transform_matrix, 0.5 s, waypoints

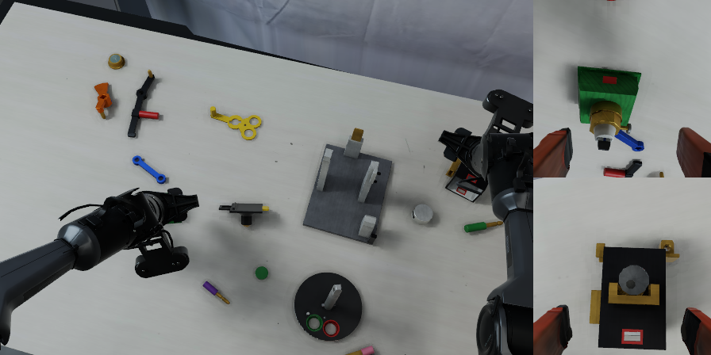R 552 -293 107, 47 -13 -87, -29 -96 -1, 77. L 332 238 79, 38 22 -90, -47 88 2, 71. Camera 68 -32 895, 41 10 -91, 25 -97 0
right matrix: 0.835 -0.290 0.468 0.552 -0.258 -0.957 -0.133 -0.293 0.486 -0.009 -0.874 0.107; gripper: 0.077
left matrix: -0.799 -0.468 0.377 0.332 -0.415 0.884 0.217 0.238 -0.434 0.017 -0.901 0.079; gripper: 0.071

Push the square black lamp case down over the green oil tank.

right matrix: 0.828 -0.299 0.474 0.566 -0.261 -0.954 -0.145 -0.302 0.496 -0.004 -0.868 0.088
left matrix: -0.810 -0.377 0.448 0.335 -0.327 0.926 0.189 0.232 -0.486 0.006 -0.874 0.072; gripper: 0.072
